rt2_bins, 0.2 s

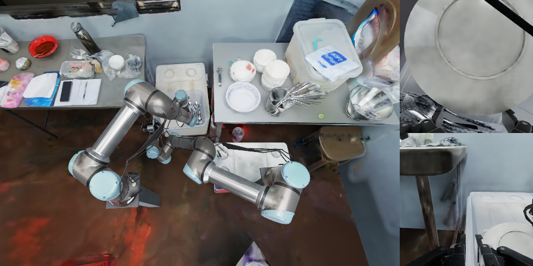R 522 318 -257, 92 8 -38, 9 -100 -1, 17. L 651 91 -357, 16 -2 -99, 86 50 13, 87. Camera -142 7 1076, 38 -1 -92, -6 -100 -1

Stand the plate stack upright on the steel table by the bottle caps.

0 128 128 128 128 128 128 255 128 128 131 133 120 131 0
